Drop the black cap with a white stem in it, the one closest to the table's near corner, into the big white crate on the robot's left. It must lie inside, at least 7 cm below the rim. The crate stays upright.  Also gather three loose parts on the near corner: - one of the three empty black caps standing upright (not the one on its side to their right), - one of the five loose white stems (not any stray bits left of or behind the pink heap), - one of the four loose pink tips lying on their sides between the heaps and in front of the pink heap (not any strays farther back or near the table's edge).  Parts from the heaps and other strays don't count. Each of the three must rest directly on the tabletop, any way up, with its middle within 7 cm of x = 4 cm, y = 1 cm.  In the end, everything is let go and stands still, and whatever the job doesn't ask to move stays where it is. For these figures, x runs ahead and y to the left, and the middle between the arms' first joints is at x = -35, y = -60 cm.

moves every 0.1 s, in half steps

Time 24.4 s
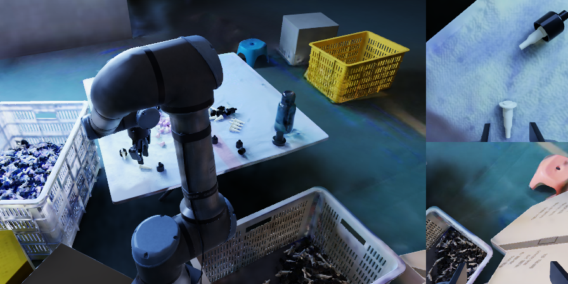C539 R656626377521588543590500457088 L433718484500600500525500597044

L498496501
hold
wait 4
L506498520500506500500
L521494570500520500500
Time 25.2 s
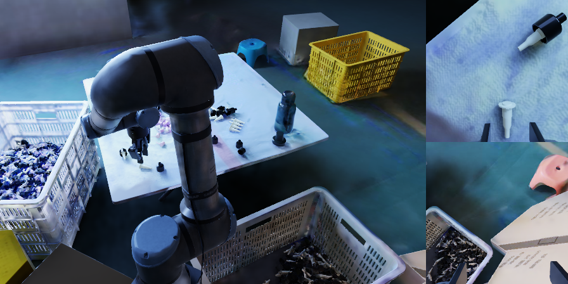C539 R656626377521588543590500457088 L433717485500600500526500597044

L547490635499536498500
L578492688499550498500
L600494710499556498500
L599498684500550500500
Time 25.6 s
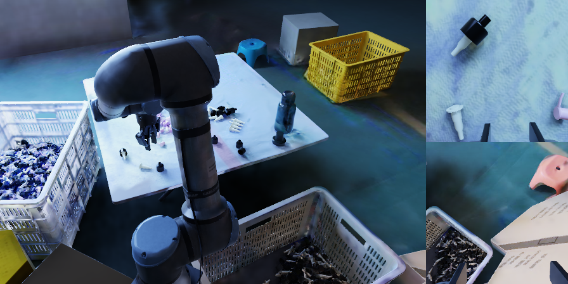C539 R656626377521588543590500457088 L440716504500600500543500590044

L578502631498536501500
L551504579498522501500
L530504540498512501500
L515504519
